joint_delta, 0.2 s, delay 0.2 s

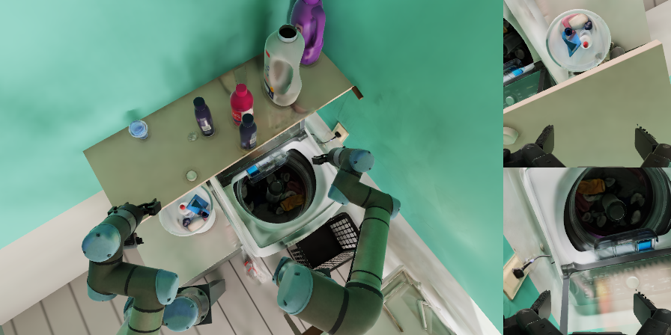R joints 56 -94 116 -131 -72 -41, 543 -372 617, 43 10 -90, -20 98 1, 88. L joints 72 -126 111 -104 -81 -14, 381 336 809, 50 1 -87, 0 100 1, 88. Camera 146 -8 1750, 32 -4 -95, -12 -99 0

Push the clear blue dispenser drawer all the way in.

R584732537257492489500
